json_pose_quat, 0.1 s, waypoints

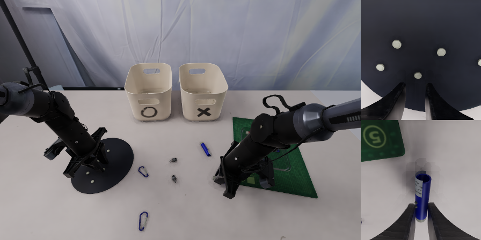R 246 -115 34, 8 31 -95, -95 33 2, 12. L 290 240 36, -6 -26 -96, 98 -22 -1, 21. Camera -9 1 493, 74 -1 -68, -1 -100 0
{"right": {"position": [0.246, -0.115, 0.034], "rotation": [0.125, -0.571, 0.805, 0.103], "gripper": 0.012}, "left": {"position": [0.290, 0.240, 0.036], "rotation": [0.081, 0.773, 0.620, -0.106], "gripper": 0.021}}

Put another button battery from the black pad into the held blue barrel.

{"right": {"position": [0.248, -0.115, 0.067], "rotation": [0.131, -0.586, 0.793, 0.101], "gripper": 0.000}, "left": {"position": [0.290, 0.239, 0.036], "rotation": [0.079, 0.774, 0.618, -0.108]}}
